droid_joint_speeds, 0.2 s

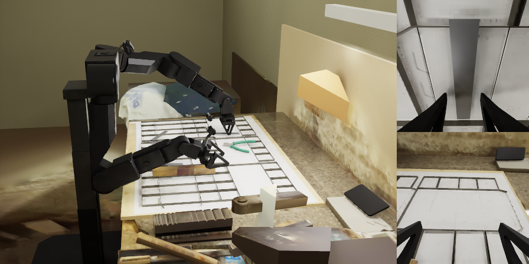R joints 2 5 -3 -113 -4 0 43, 442 -240 108, 93 -3 -37, -2 -100 2, 100. L joints 77 -32 -112 53 -71 -18 53, 574 309 14, 10 0 -100, 2 100 0, 44. Camera 129 -1758 781, 13 93 -34, 99 -14 0

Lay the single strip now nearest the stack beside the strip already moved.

[0.00, 0.00, 0.00, 0.00, 0.00, 0.00, 0.00, 0.01, 0.23, -0.20, -0.01, 0.60, 0.01, -0.34, 0.03, 0.56]
